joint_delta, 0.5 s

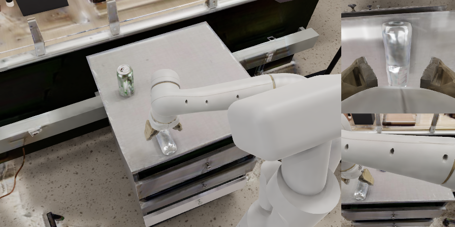R joints 16 7 58 81 -16 92 -106, 407 164 53, 14 -1 -99, 2 100 0, 105. Camera -100 328 912, 55 -20 -81, -36 -93 0

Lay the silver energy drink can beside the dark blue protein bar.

R520495466539513463497444
